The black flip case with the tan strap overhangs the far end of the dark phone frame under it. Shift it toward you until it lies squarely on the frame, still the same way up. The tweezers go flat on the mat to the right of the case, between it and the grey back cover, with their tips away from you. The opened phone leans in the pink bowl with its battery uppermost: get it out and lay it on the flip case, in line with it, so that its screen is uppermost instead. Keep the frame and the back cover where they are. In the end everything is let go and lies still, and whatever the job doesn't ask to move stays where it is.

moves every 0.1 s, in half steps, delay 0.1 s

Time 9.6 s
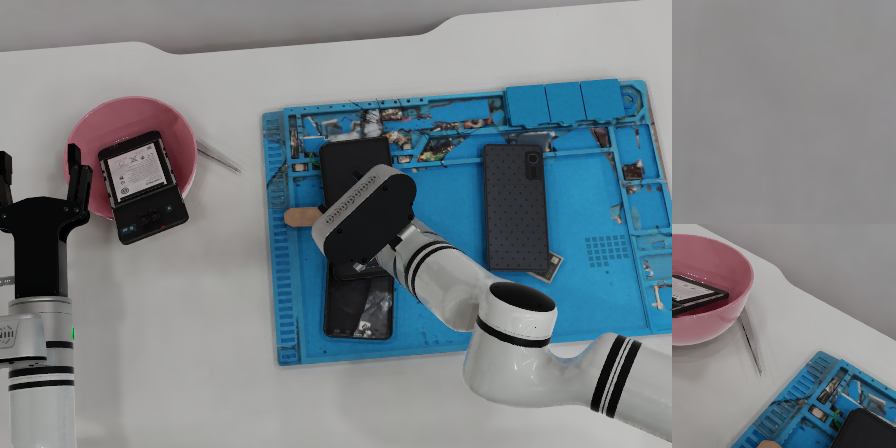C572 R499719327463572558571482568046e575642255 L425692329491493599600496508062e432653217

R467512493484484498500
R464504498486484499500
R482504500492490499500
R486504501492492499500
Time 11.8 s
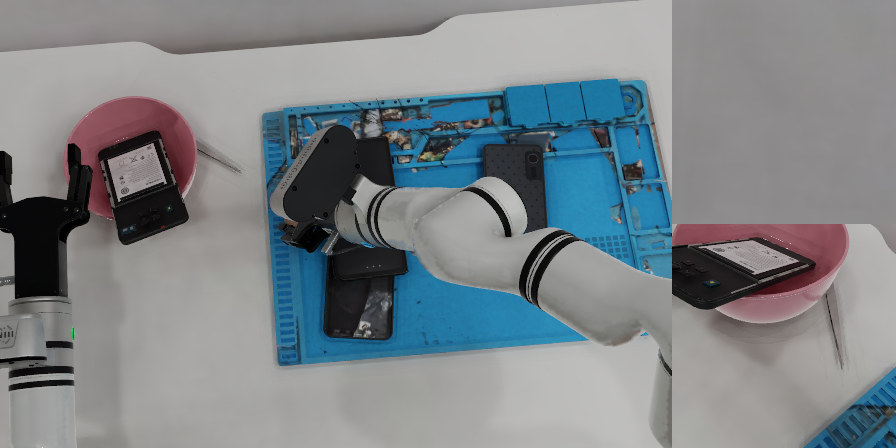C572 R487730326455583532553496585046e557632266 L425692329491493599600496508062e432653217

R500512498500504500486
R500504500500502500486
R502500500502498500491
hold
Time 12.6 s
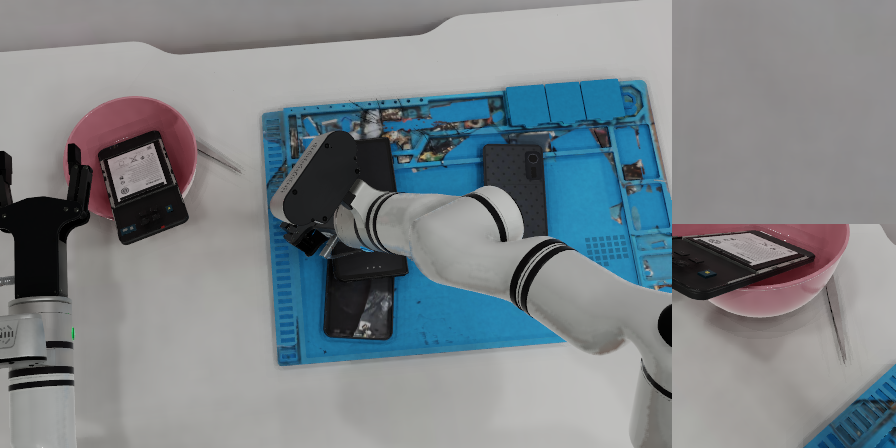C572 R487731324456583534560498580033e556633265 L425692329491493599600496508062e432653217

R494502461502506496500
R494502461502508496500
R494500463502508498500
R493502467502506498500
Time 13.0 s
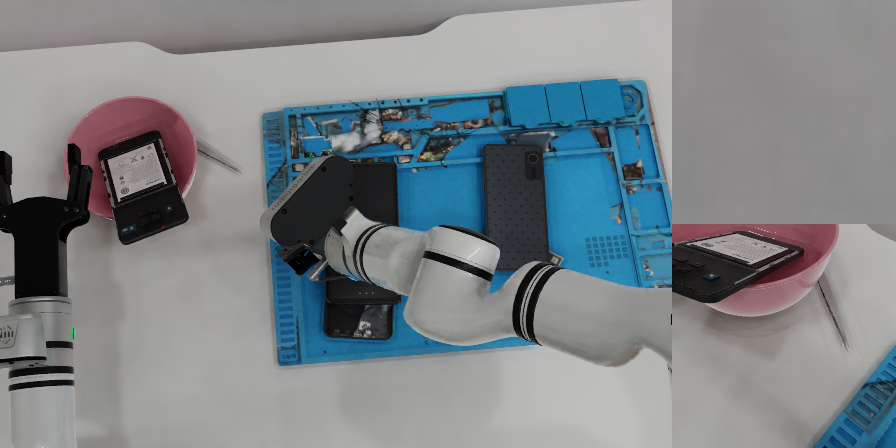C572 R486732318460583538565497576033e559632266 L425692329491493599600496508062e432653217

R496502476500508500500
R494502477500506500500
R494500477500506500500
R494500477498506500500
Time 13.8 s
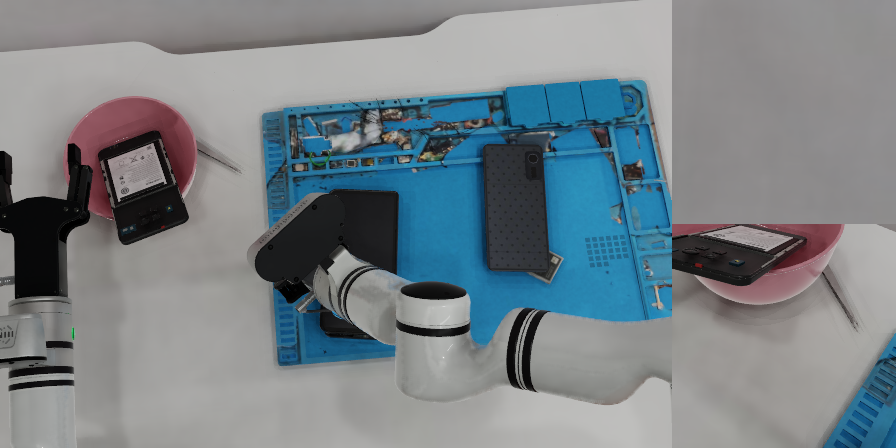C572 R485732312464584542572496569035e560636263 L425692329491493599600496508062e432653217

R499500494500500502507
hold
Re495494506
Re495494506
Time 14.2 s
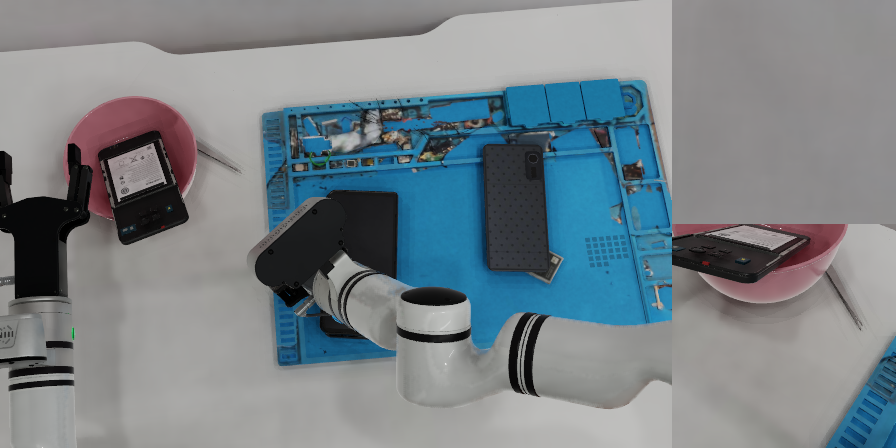C572 R485732312464583542572497569042e561636263 L425692329491493599600496508062e432653217

hold
hold
hold
hold
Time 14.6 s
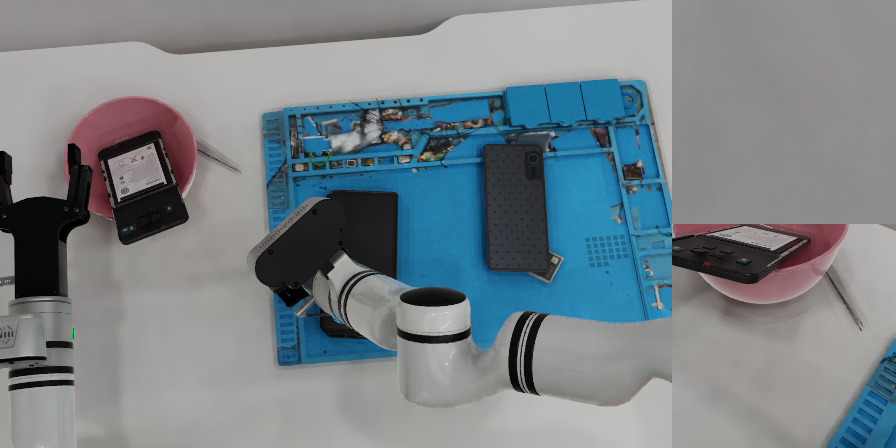C572 R485732311463583542572497569042e561635264 L425692329491493599600496508062e431653216

R500470500 L510492499493496513470
R500442500 L521484496485492527470
R522438504 L523476494486490523480
R548450503 L519478494486488521500
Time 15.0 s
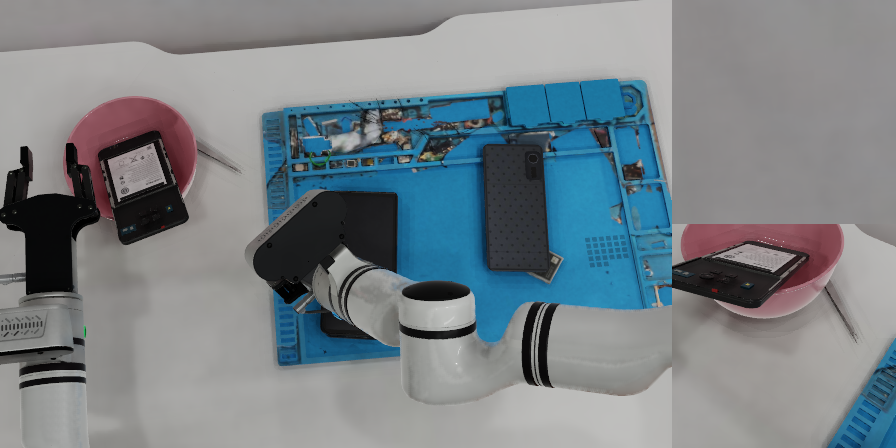C572 R488722311463583541571497570042e567631267 L429689329486501599598516513032e431655207

R548472503 L515486495491492513500
R550484501 L512488497493494509500e512504479
R562490500 L510490497490492517500e516504482
R580492506 L522486498488494515500
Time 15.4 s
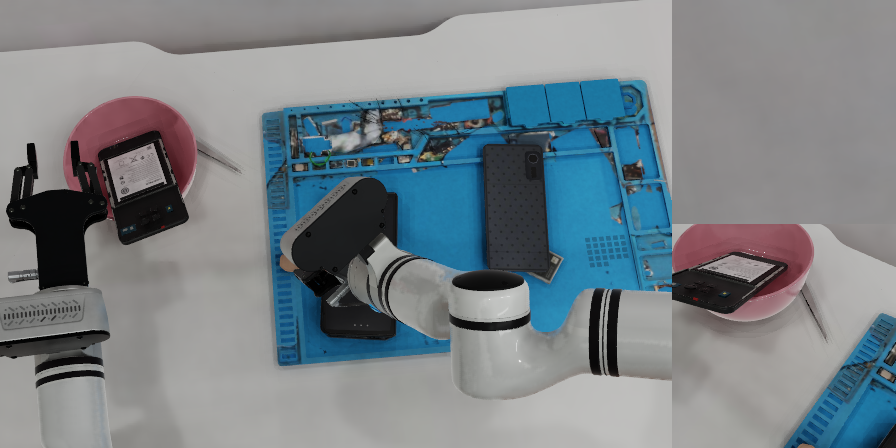C572 R497718312463583542572497569042e576628268 L431687328482505598594528516032e435656201

R550494501 L514490497493496507500
R548494501 L506490497495494508500
R559492498 L510490497490494517500e527504491
R580492504 L518486498488494515500e514502497
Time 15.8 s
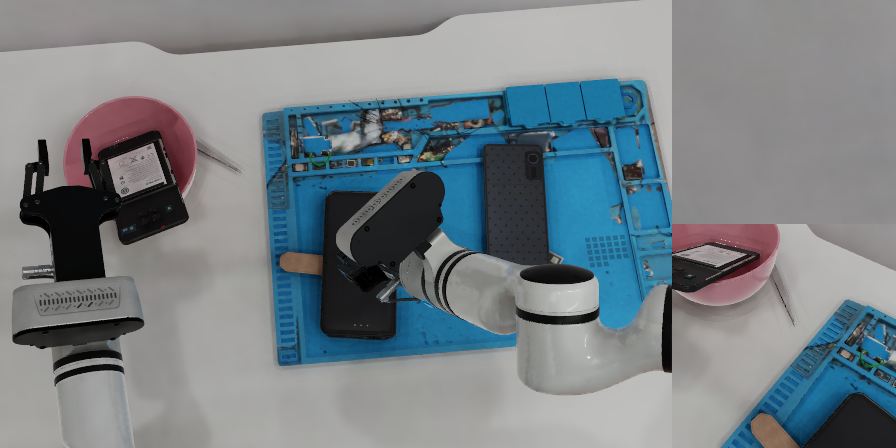C572 R509716312463583542572497570042e587624267 L434685328477509597590541517032e440657199

R550494499e537474496 L514490497493496507500
R550494501 L514490497495494508500
R558490500 L512490497492492515500
R578492504 L522486498490494515500
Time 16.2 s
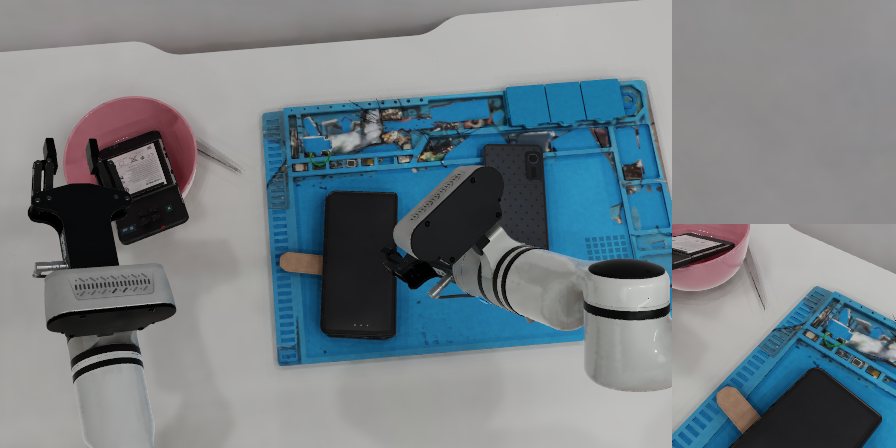C572 R521715313463583542572497570042e596619265 L436683327472512595584551519032e442657199

R552496499 L516488500495498510500
R550494501 L516490500495496510500
R560490500 L514490497490494517500e492500523
R580492502 L522486498490496517500
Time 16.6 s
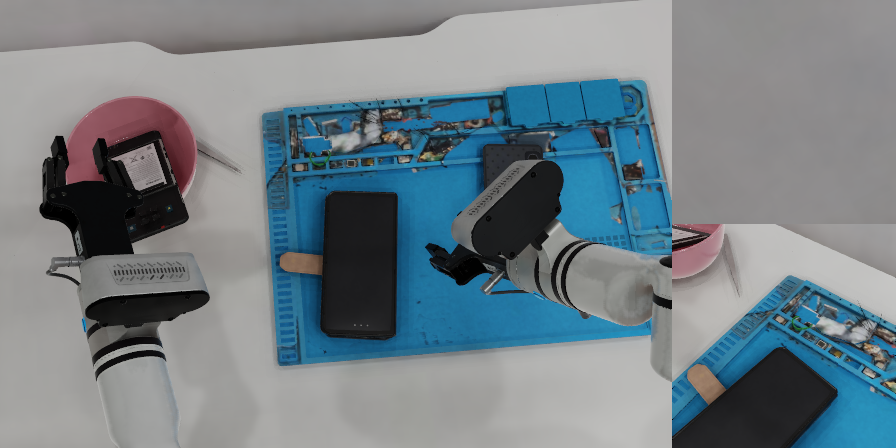C572 R533713313463583542572497570042e604613262 L439681326467515593578561518032e442657202

R552496499 L514488499495498512500
R550494499 L512494497493496511500e494498523
R560490500 L517494496488496515500e493498531
R580492504 L520490498490498517500
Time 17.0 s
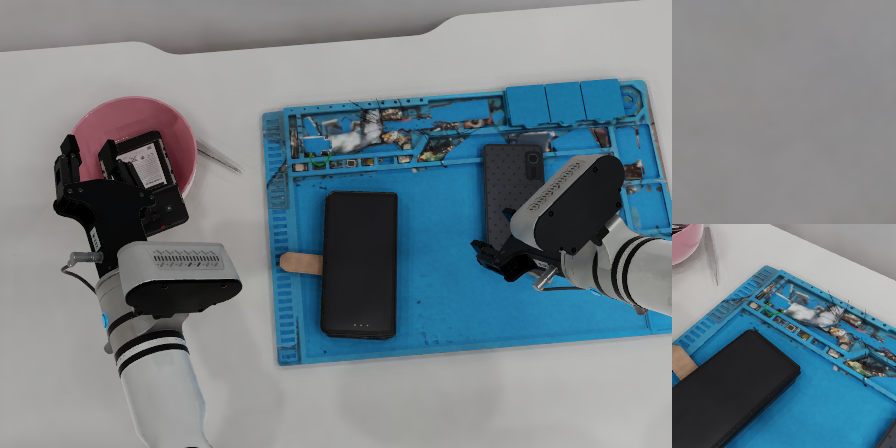C572 R544711313463583542572497570042e609607259 L441680326463518591570570515032e442657207

R552496503 L512494499495498512500
R522498502 L517502494488498517500e498496534
L523504490481496526500e497492552
L527504489479498530500
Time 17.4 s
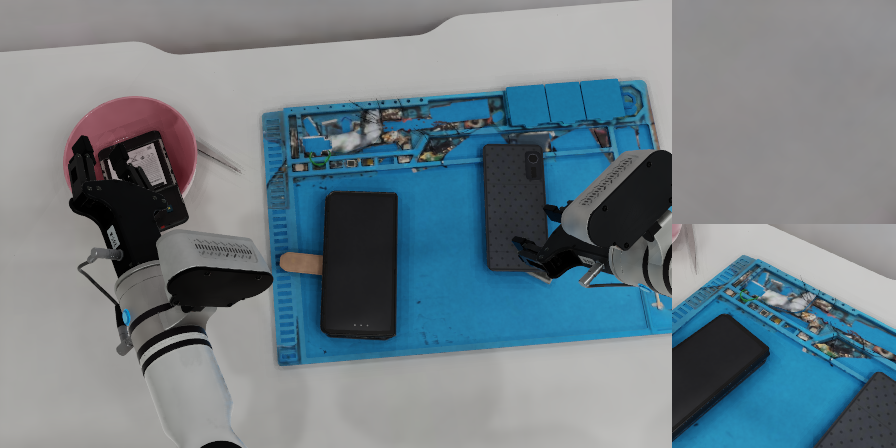C572 R551711313463583542572497569042e612602258 L444680324458521588559580509032e442656213

L526510487479500530500
L524526482477504526500
L524534480475506526500
L519550474473508523500e495490528
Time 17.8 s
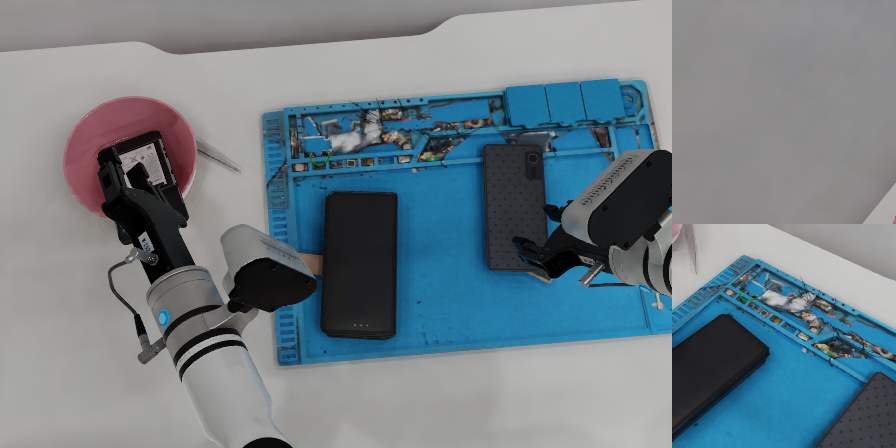C572 R551711313463583542572497569042e612602258 L449685321455526585541591494032e443655220

L517558472472512521500e490492523
L509562473472512519500
L506554477478510514500
L506546481483508512500
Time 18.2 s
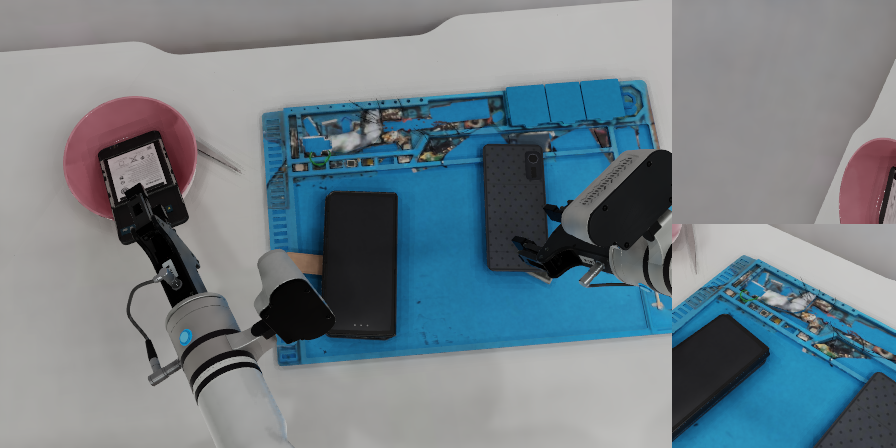C572 R551711313463583542572497569042e612602258 L452696315457536583528592474032e441653223

L501528486489504507500e490492521
L503524488491504505500e489488527
L503518494491506507500
L501522492491506505500
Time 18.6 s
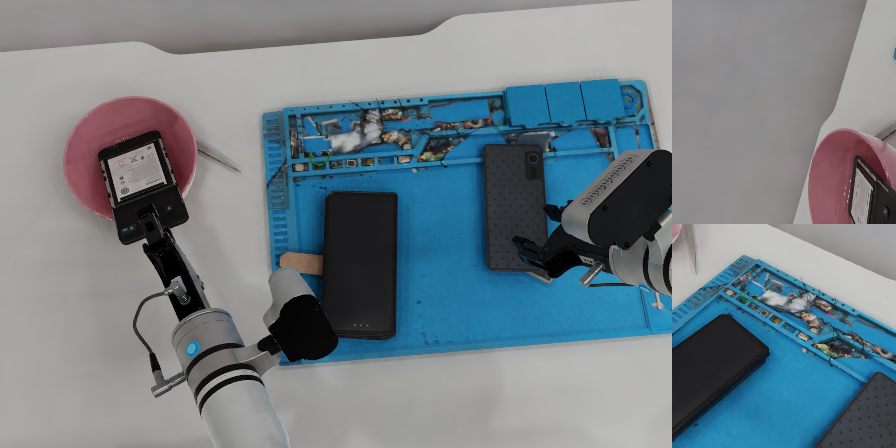C572 R551711313463583542572497569042e612602258 L452702313458541581523591466032e440652225

L501518494493504505500
L501518492493504505500e498492516
L503516492494502503500e498490522
L502510496494504503500
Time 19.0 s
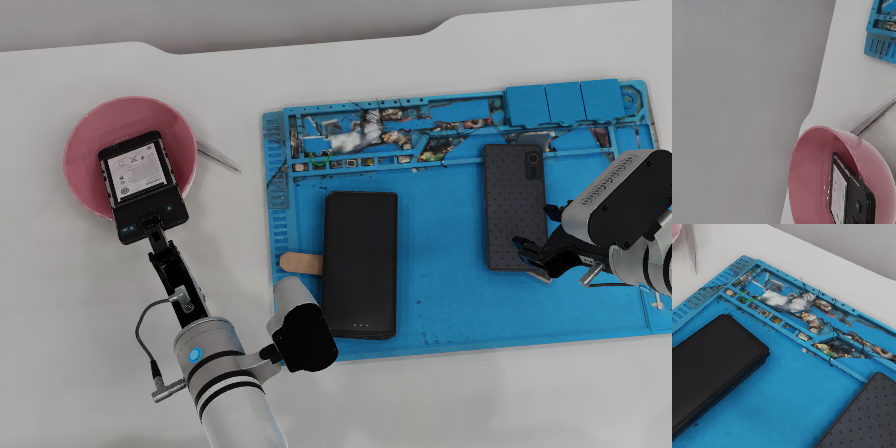C572 R551711313463583542572497569042e612602258 L453706311459543580519590461032e440652227

L502512496494504503500
L500510496
L502506498
Le501496510
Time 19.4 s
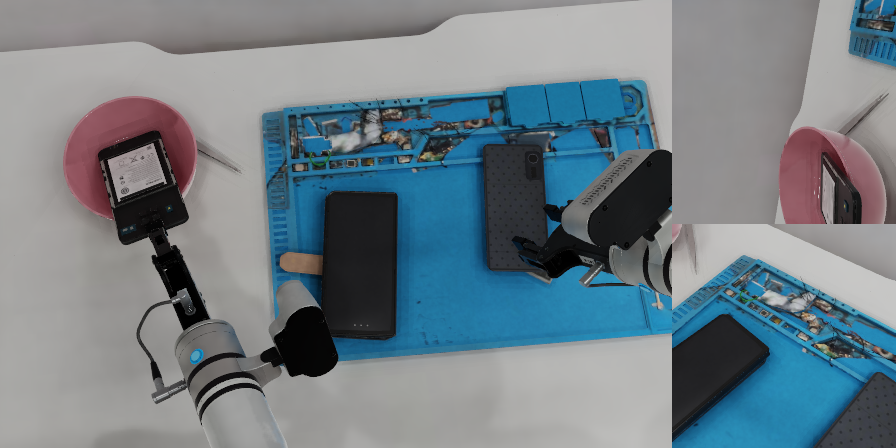C572 R551711313463583542572497569042e612602258 L453707311460545580517589458032e439651228

Le501496510
hold
hold
hold
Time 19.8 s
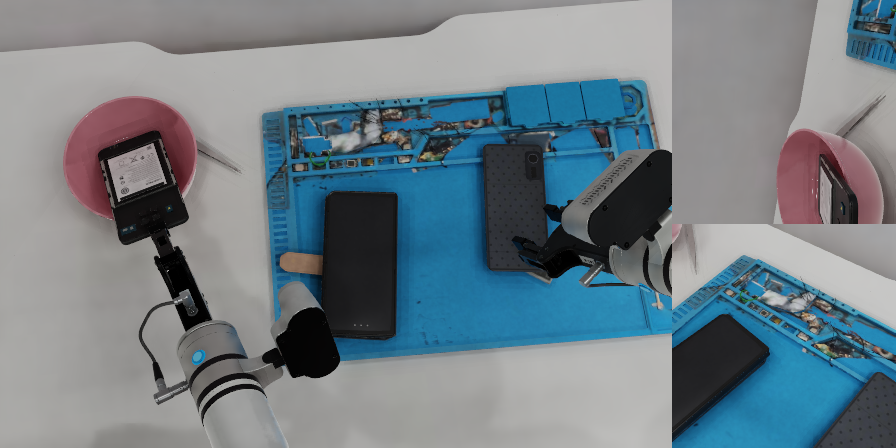C572 R551711313463583542572497569042e612602258 L453708310460545580517589458032e440651229

L493508513
L488514523500500502500
L487514525
L494508516
L499506514e502488522
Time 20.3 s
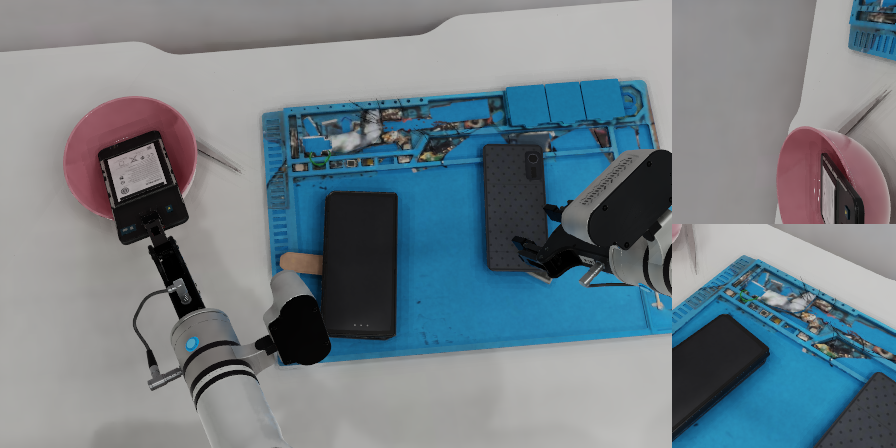C572 R551711313463583542572497569042e612602258 L451710314459545580516589458032e440650231

L499506514e504486524
L496504516
L497506514
L497508514
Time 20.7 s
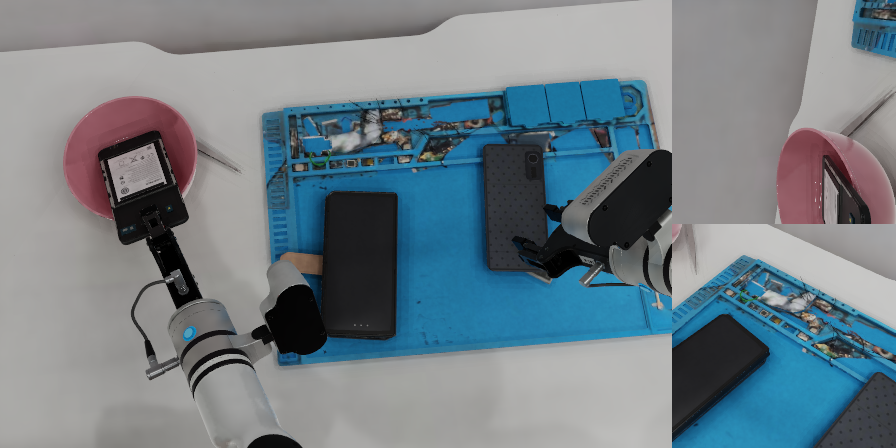C572 R551711313463583542572497569042e612602258 L450711317459545580516589458032e440648234

L497506514
L499504510
L502502504500500500468e503492514
L504502500500500500468e503492514
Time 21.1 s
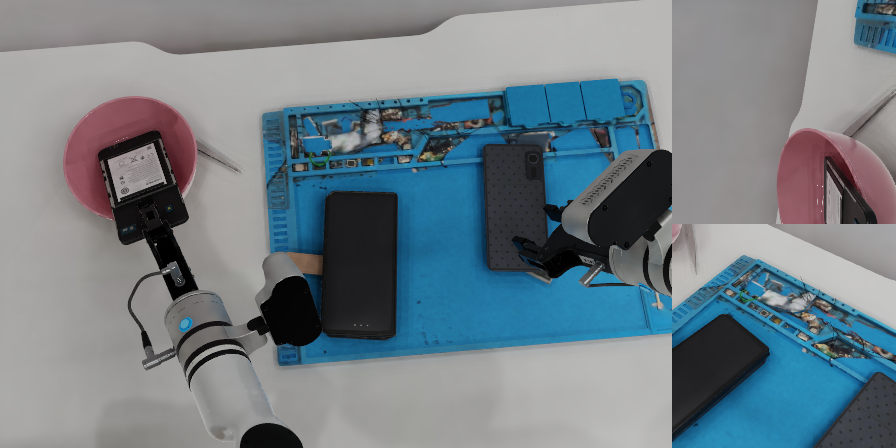C572 R551711313463583542572497569042e612602258 L449713318459545579517589458019e441648235

L504498502500502502480
L502500502500502500492
L500500500500500500492
L500500500500500500492
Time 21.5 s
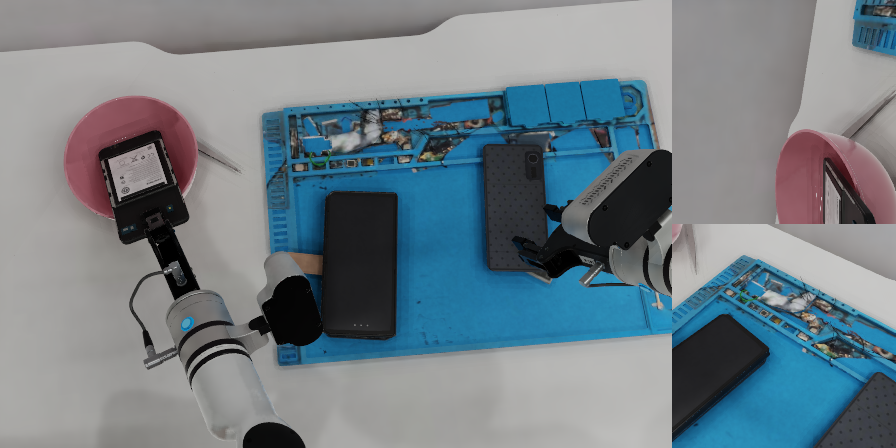C572 R551711313463583542572497569042e612602258 L449712319459545580516589458008e441648236

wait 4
L507470491516500506492
L512440481529500511492
L534444481529510507492
L545460489526518503492
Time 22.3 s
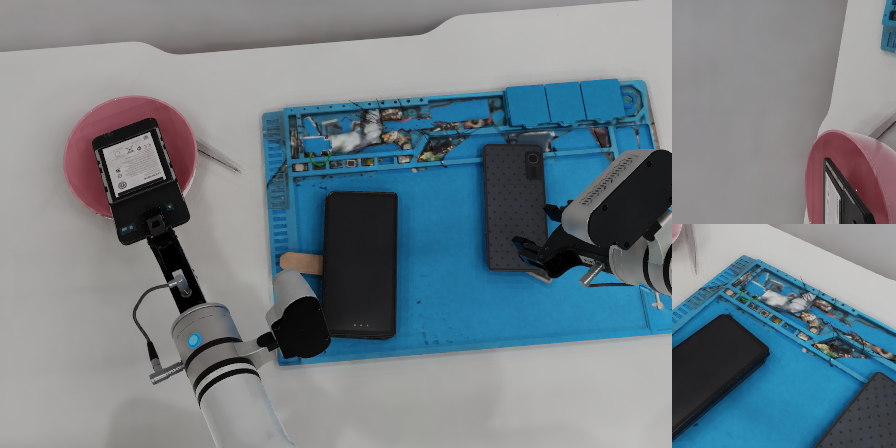C572 R551711313463583542572497569042e612602258 L452704316460530586512595472008e443649234

L559482498521526496492
L568496503515532491492
L572502505513534491492
L568500507515532491492
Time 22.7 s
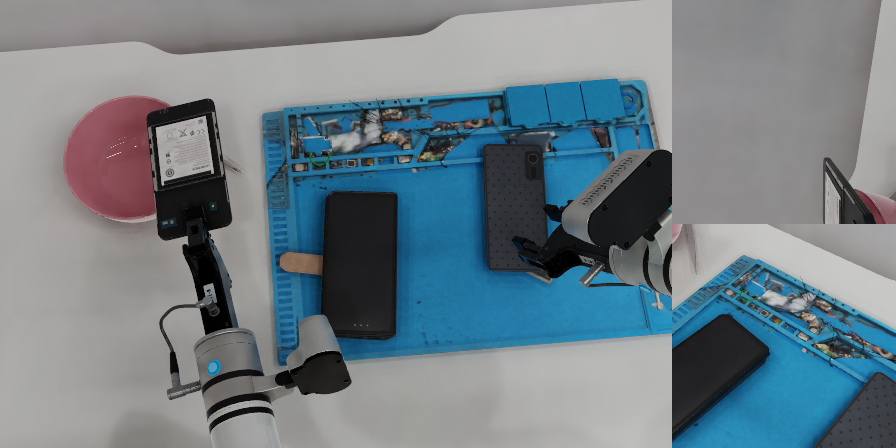C572 R551711313463583542572497569042e612602258 L466702317480521596513597482008e443650232

L568500507513534491492
L572502505513534491492
L540500504509514451492
L512500501503494412492
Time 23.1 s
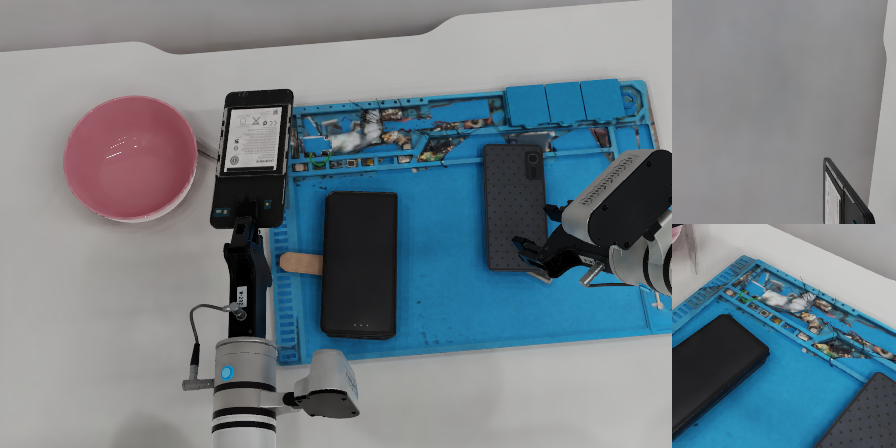C572 R551711313463583542572497569042e612602258 L478702318502513599539591487008e443651230

L498498500501486398492
L496500500499484397492
L500500500499486397492
L500498500499486397492
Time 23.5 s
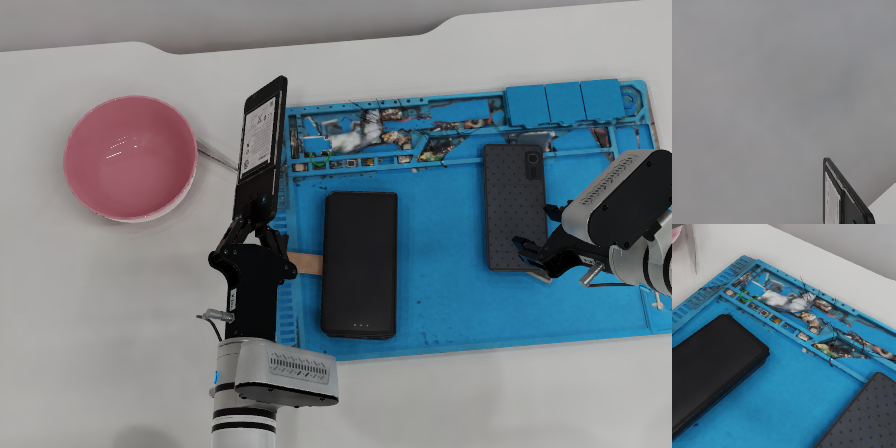C572 R551711313463583542572497569042e612602258 L478702318501513599589545493008e442652228

L500500500499486397492
L500500500499486395492
L500500498499486397492
L500498498499486397492
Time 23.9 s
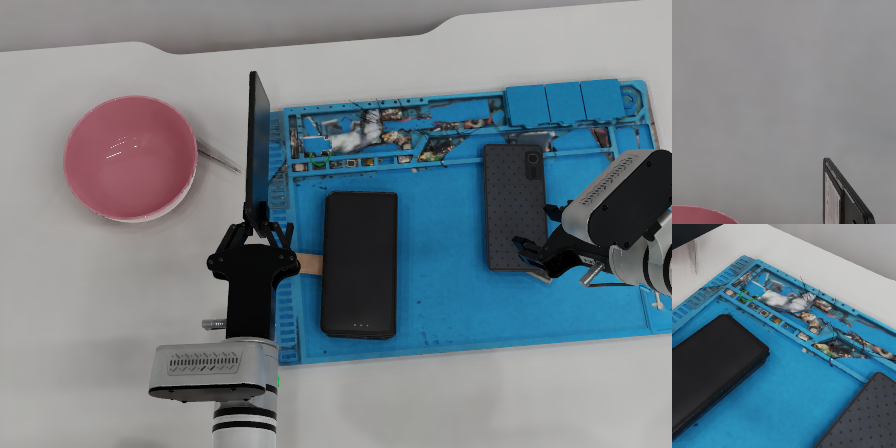C572 R551711313463583542572497569042e612602258 L478702318501513599595469503008e442653226

L500498500499486397492
L500498500501486398492
L500498498501486398492e504508480
L500500498499486397492
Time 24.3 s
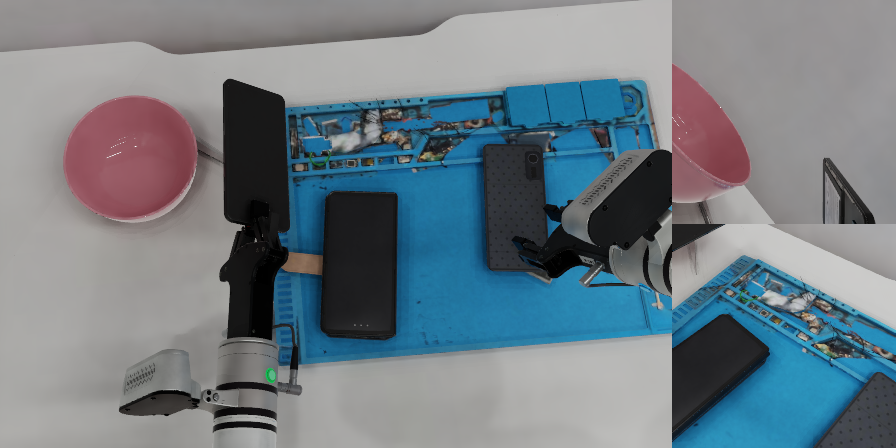C572 R551711313463583542572497569042e612602258 L478702318502513599544411511008e442653223

L518512480492496437492
L540520460490510477492
L552526449487516487492
L530516465493510491492
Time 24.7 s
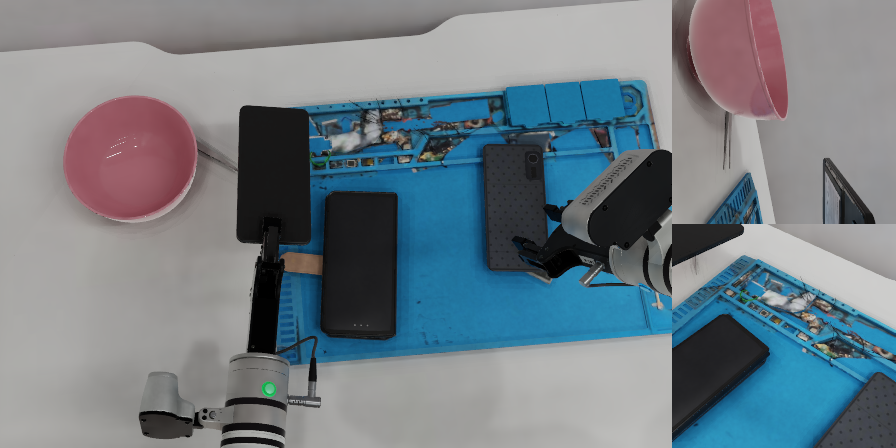C572 R551711313463583542572497569042e612602258 L484706312509518598515403517008e441654220

L530516465493510491492
L539520458491512489492
L547524453489514489492
L534516467493510493492
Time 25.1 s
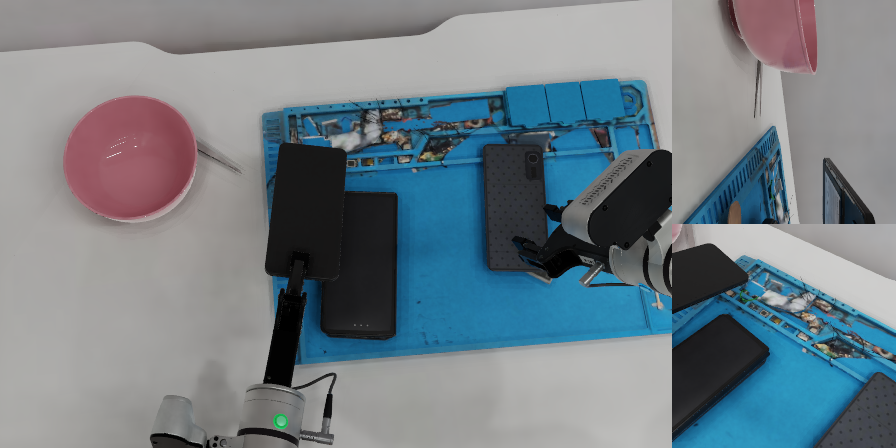C572 R551711313463583542572497569042e612602258 L492710304518524596510403522008e439655218

L523516474495508493492
L521516476495506493492
L520518478494506495492
L518512484496504496492
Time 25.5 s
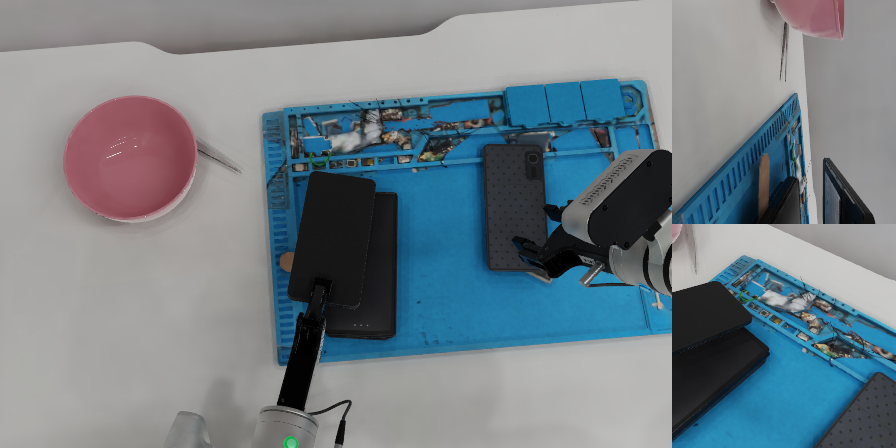C572 R551711313463583542572497569042e612602258 L496713299523527593506404526008e438655216

L516510486498504498492
L511506491
L507508495
L504510498
